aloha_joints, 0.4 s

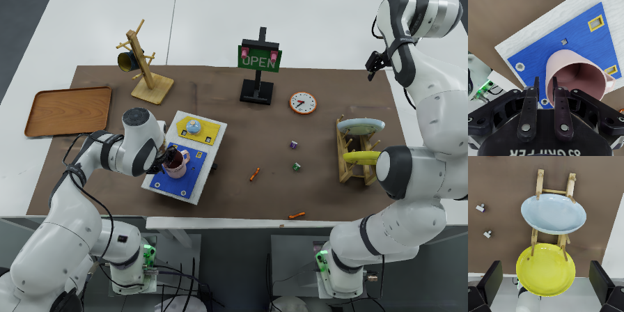R joints -2 2 -7 -84 -1 78 -10, 513 -494 370, -16 1 -99, 3 -100 -1, 88. L joints -14 -50 -22 -158 -18 111 -61, 261 261 167, 0 0 -100, 70 -72 1, 22. Camera -168 -4 1145, 44 1 -90, 2 -100 0
[-0.252, -0.873, -0.377, -2.758, -0.306, 1.930, -1.060, 0.25, -0.042, 0.036, -0.127, -1.464, -0.011, 1.353, -0.167, 1.00]

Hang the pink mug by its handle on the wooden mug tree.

[-0.249, -0.862, -0.378, -2.745, -0.303, 1.925, -1.068, 0.00, -0.042, 0.036, -0.127, -1.464, -0.011, 1.353, -0.167, 1.00]
